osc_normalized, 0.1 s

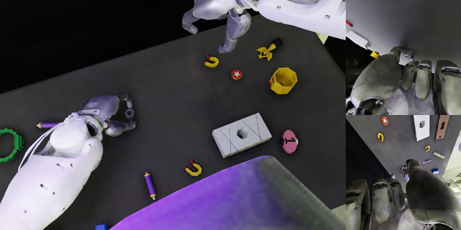R 513 -185 270, -2 -3 -100, -92 -40 3, 58, tips -35 -62 204, -33 -130 202, -14 -76 99, 6 -79 90, 22 -88 79. L 527 16 11, -1 -47 -88, 100 -8 4, 34, tips -46 75 197, -42 117 197, -18 73 100, 1 74 93, 22 80 85. Camera 187 29 789, 35 -14 -93, -37 -93 0

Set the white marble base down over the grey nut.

[0.000, 0.000, 0.000, 0.000, 0.000, 0.000, -0.21, 0.000, 0.000, 0.000, 0.000, 0.000, 0.000, 0.000, 0.000, 0.000, 0.000, 0.000, 0.000, 0.000, 0.000, 0.000, -0.004, 0.020, 0.045, 0.000, 0.000, 0.000, 0.23, 0.000, 0.000, 0.000, 0.000, 0.000, 0.000, 0.000, 0.000, 0.000, 0.000, 0.000, 0.000, 0.000, 0.000, 0.000]
